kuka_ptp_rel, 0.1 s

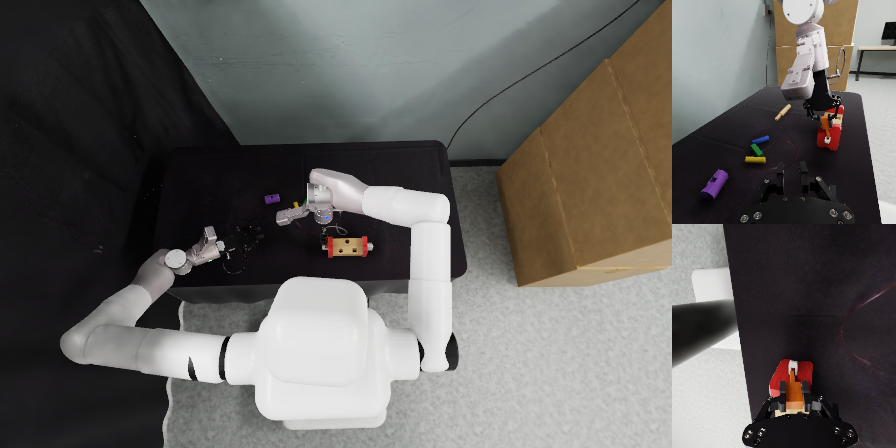R joints 101 5 -123 -76 62 51 53, 363 -5 102, -24 2 -97, 97 -1 -24, 19. L joints -53 80 96 -92 -68 -37 -43, 373 215 157, 40 -90 -17, -92 -40 -1, 19. Camera 19 -23 1189, 35 -2 -94, -4 -100 1

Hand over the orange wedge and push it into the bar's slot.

R: PTP_REL {A1 -0.13, A2 -0.05, A3 -0.05, A4 0.13, A5 -0.02, A6 -0.08, A7 -0.03}
R: GRIP(0.0)
L: GRIP(20.2)
